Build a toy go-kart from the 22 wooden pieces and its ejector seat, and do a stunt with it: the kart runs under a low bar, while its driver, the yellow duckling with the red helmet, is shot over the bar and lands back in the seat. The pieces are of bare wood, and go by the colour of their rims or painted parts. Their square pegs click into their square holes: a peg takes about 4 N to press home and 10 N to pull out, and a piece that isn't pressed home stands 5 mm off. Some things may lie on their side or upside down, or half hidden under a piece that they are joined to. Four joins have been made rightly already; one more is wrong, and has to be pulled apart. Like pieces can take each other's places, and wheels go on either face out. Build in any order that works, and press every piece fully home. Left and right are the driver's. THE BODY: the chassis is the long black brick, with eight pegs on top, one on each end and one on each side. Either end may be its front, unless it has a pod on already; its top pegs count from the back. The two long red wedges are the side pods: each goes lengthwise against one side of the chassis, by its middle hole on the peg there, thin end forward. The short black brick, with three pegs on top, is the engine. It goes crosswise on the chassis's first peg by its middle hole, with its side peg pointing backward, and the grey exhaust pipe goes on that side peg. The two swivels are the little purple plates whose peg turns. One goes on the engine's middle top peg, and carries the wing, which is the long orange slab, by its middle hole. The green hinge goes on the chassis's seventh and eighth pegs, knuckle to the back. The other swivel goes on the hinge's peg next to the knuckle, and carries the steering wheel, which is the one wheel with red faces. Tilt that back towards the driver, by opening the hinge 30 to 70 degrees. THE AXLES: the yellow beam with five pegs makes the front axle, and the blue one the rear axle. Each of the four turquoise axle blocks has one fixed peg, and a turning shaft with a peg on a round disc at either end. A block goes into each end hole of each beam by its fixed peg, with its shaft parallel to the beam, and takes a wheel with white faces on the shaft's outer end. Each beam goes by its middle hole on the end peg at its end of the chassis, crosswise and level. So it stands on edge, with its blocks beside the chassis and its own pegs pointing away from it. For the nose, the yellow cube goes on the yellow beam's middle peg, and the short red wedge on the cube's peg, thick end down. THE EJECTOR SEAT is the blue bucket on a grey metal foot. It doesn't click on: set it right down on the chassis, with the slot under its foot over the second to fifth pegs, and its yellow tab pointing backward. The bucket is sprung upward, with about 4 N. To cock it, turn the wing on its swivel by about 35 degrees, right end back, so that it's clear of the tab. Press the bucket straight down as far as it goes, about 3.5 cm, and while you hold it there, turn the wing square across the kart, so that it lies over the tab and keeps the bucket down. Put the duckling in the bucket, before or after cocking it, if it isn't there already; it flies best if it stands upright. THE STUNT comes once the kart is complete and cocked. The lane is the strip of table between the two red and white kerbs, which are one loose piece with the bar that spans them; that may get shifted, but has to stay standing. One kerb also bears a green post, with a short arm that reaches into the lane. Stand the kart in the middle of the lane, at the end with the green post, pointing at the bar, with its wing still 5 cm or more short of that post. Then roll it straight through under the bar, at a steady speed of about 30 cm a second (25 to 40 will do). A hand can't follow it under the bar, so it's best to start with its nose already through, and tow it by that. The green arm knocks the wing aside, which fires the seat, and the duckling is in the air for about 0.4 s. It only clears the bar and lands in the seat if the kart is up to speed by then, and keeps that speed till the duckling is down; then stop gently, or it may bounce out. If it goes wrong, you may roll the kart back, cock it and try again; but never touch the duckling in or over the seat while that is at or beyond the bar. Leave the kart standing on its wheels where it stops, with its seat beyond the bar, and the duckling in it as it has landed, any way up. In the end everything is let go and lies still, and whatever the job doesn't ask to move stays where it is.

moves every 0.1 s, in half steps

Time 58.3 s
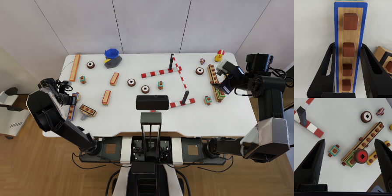C562 R574645352470571564564466569068 L389705354503594535599501490031

L508520486491500495490
L508520486491500495490
L509522482487502495490
L510524476484502492490
L512526472482504491490
L514528469481498493490
L518530466481492493490
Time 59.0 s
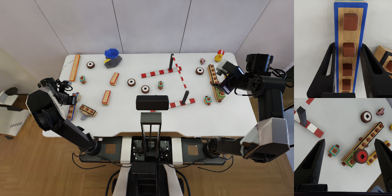C562 R574645352470571564564466569068 L389705354503594534599500489031

L515528467481496493490
L513528470484500492490
L513528470484500492490
L513528470484500492490
L513528470484500492490
L513528470484500492490
L513528470484500492490
L513528470484500492490
L513528470484500492490
L513528470484500492490
L509516485492502493490
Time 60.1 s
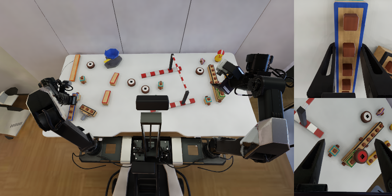C562 R574645352470571564564466569068 L389705354503594533600501490031

L503506499500502496490
L499498509505502499490
L496490519511502502490
L495492516509500501490
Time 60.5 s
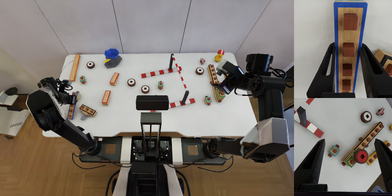C562 R574645352470571564564466569068 L389705356504593537599501489031

L497496505
hold
hold
L502506492483500501490
L505510484466500503490
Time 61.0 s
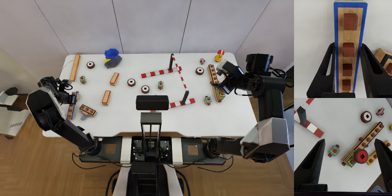C562 R574645352470571564564466569068 L389705355502595531599501489031

L507508492474500501490
L506512494486500496490
L506516485489500496490
L508518484489500496490
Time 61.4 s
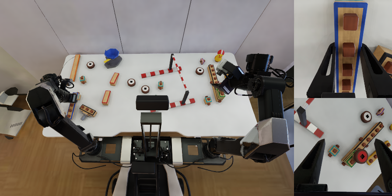C562 R574645352470571564564466569068 L389705355502597525599501489031

L508524479487502495490
L509530473485504494490
L509530473486502492490
L512530477487496495490
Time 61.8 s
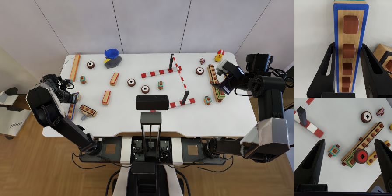C562 R574645352470571564564466569068 L389705354502597524599501488031

L515528479487492495490
L512526479487496495490
L510524483490502494490
L510524483488504493490
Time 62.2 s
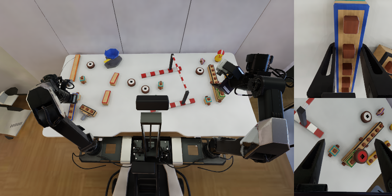C562 R574645352470571564564466569068 L389705354501597525600501490031

L509526482488502493490
L509526482488502493490
L510526483488502493490
L510526483488502493490
L509524482487500495490
L509524482487500495490
L510526483488502493490
L507516492493502496490
L502508501499502497490
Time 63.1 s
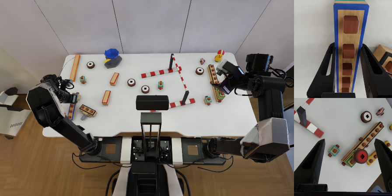C562 R574645352470571564564466569068 L389705355502597525599501490031

L499502509503502499490
L497498512504500500490
L498498511
L500500504
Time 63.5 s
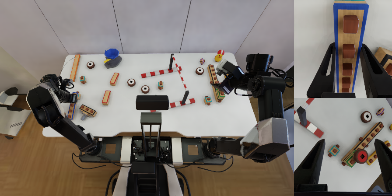C562 R574645352470571564564466569068 L389705356502596526599501489031

hold
hold
L499500502500500500518
L501500503500500500518
L499500502500500500516
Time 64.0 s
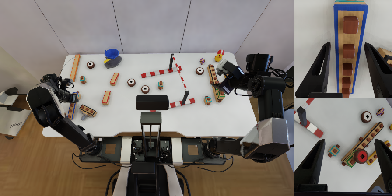C562 R574645352470571564564466569068 L389705356502596527599501489047

hold
hold
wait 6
L500488496
L500476493
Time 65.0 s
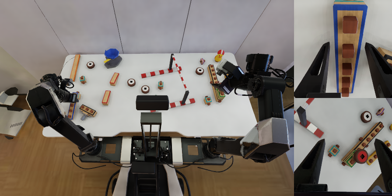C562 R574645352470571564564466569068 L389705356502596526599501489048

L495466469508500495500
L491462445516502493500
L490470447514496497500
L495478446514494497500
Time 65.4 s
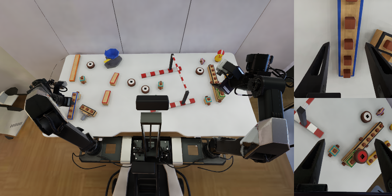C562 R574645352470571564564466569068 L387699349505594533599498488048

L497482450515498498500
L497486447514496499500
L498488464512496500500
L500500469509496501500
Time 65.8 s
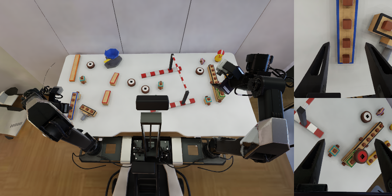C562 R574645352470571564564466569068 L387696341507590543599498487048

L501508475511498502500
L503510476509498501500
L501508479508498502500
L499510490
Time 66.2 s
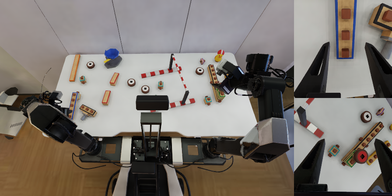C562 R574645352470571564564466569068 L387698337507588547599499487048

L501514498
L502516501
L503516502
L504510500
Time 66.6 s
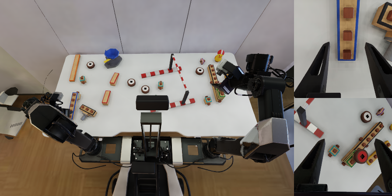C562 R574645352470571564564466569068 L387700338505587549599501488048

L504506500
L503504499
hold
hold
hold
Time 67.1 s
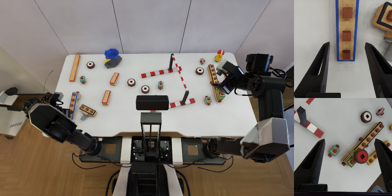C562 R574645352470571564564466569068 L387700338505587548599501488048

hold
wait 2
L500514507499498497500
L500526512
L502532513
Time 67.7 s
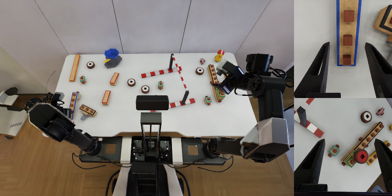C562 R574645352470571564564466569068 L387703339505587549599500489048

L503520507
L501516505
L500514507
L502516508
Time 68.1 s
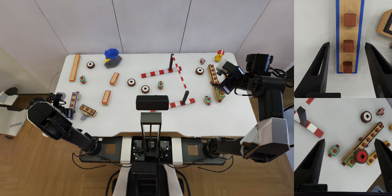C562 R574645352470571564564466569068 L387706341506587548599499489048

L503516507
L501514505
L501514505
L501512505
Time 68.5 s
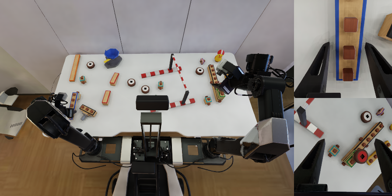C562 R574645352470571564564466569068 L387709342506587548599499489048

L501508503498500499460
L500504500498500499460
L500500500500500500465
L500500500500500500469
